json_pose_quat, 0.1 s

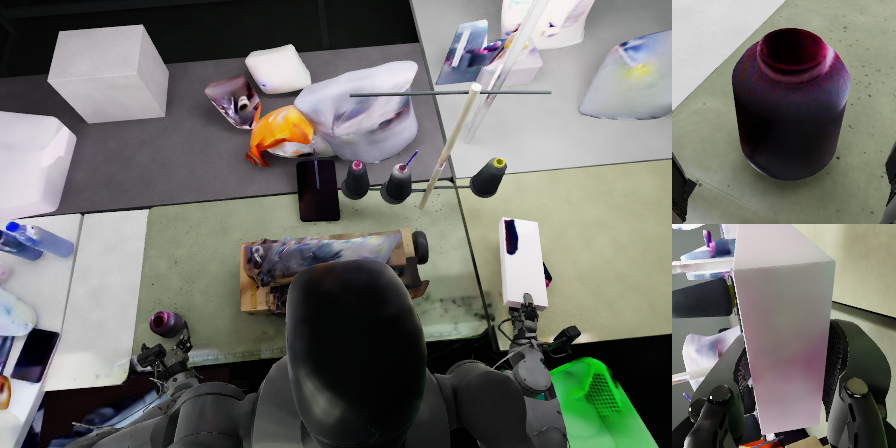R 215 -530 177, 84 -40 -36, -36 8 -93, 43. L 245 525 76, 90 42 -15, 43 -90 4, 116. Camera 46 8 1277, 38 -3 -92, -10 -100 -1
{"right": {"position": [0.215, -0.530, 0.177], "rotation": [0.284, -0.470, 0.679, -0.487], "gripper": 0.043}, "left": {"position": [0.245, 0.525, 0.076], "rotation": [0.130, -0.737, -0.178, -0.639], "gripper": 0.116}}

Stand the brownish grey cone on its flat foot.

{"right": {"position": [0.196, -0.514, 0.161], "rotation": [0.300, -0.471, 0.671, -0.488], "gripper": 0.000}, "left": {"position": [0.227, 0.517, 0.088], "rotation": [0.126, -0.754, -0.175, -0.621]}}
